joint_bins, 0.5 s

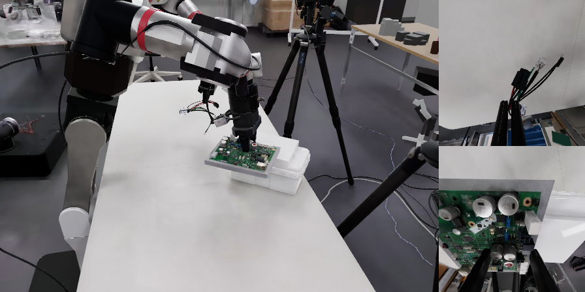R joints -87 -53 87 -102 114 -70 19, 369 -139 196, 14 -8 -99, 51 86 0, 61. L joints -69 71 -80 -102 80 65 60, 279 287 164, -18 4 -98, -31 -95 1, 3. Camera 124 -1061 749, 14 85 -51, 99 -16 0

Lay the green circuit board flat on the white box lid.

120 145 130 152 119 130 121 118 127 131 129 122 120 121 131 0
